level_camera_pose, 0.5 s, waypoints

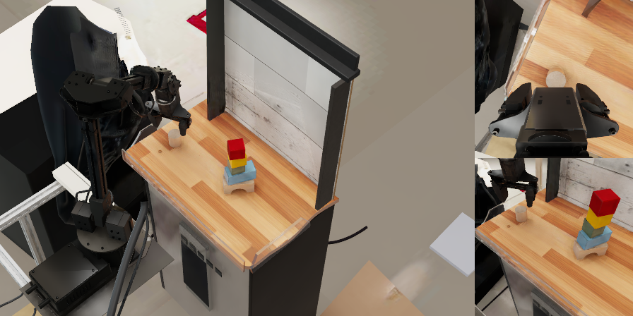R -143 1173 1052, 5 99 14, 93 1 -36, 55. Camera 1241, 0 77 63, 100 0 0
R464793513505599514593501464055

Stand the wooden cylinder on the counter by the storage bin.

R465789514507598516593500462056
